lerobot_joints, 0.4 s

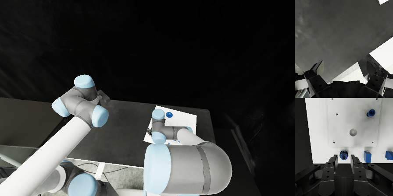R joints -179 -91 138 -137 -90 16, 359 -109 55, 0 0 -100, -27 -96 0, 27. L joints -204 -117 115 -90 -89 18, 336 247 307, 3 0 -100, -68 -74 -2, 85. Camera -127 -43 964, 70 1 -71, 3 -100 3
{"right_j1.pos": -178.9, "right_j2.pos": -90.8, "right_j3.pos": 137.8, "right_j4.pos": -136.8, "right_j5.pos": -90.0, "right_j6.pos": 16.5, "right_grip.pos": 32, "left_j1.pos": -204.5, "left_j2.pos": -116.6, "left_j3.pos": 115.5, "left_j4.pos": -89.9, "left_j5.pos": -89.2, "left_j6.pos": 17.9, "left_grip.pos": 100}

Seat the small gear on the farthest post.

{"right_j1.pos": -179.0, "right_j2.pos": -88.3, "right_j3.pos": 138.8, "right_j4.pos": -140.5, "right_j5.pos": -90.0, "right_j6.pos": 16.5, "right_grip.pos": 32, "left_j1.pos": -204.5, "left_j2.pos": -116.6, "left_j3.pos": 115.5, "left_j4.pos": -89.9, "left_j5.pos": -89.2, "left_j6.pos": 17.9, "left_grip.pos": 100}
